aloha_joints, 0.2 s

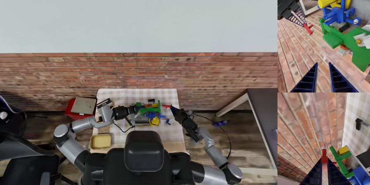R joints 16 -72 5 -120 -5 -8 71, 418 -263 252, 85 45 -26, -35 13 -93, 12. L joints -56 67 -51 -126 -116 -28 12, 398 -30 307, 35 -81 -47, 19 55 -81, 24. Camera 25 -4 1296, 45 0 -89, -1 -100 0
[-0.971, 1.162, -0.898, -2.192, -2.021, -0.484, 0.211, 0.23, 0.288, -1.252, 0.088, -2.086, -0.079, -0.143, 1.239, 0.11]

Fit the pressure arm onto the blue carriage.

[-0.971, 1.162, -0.898, -2.192, -2.021, -0.484, 0.211, 0.23, 0.090, -1.233, 0.133, -1.998, 0.134, -0.367, 1.112, 0.00]
